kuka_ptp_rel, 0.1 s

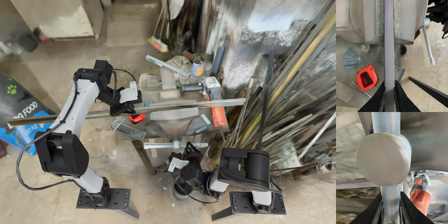R joints 76 114 24 61 62 -48, 220 -35 36, 95 19 -24, 27 -21 94, 21. L joints -4 93 87 -77 33 76, 303 197 201, 6 -54 -84, -99 -13 1, 10. Camera -120 39 892, 52 2 -86, 3 -100 -1

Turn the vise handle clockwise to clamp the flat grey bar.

R: PTP_REL {A1 0.14, A2 0.76, A3 0.17, A4 0.48, A5 0.12, A6 0.67}
R: GRIP(0.0)
L: GRIP(0.0)
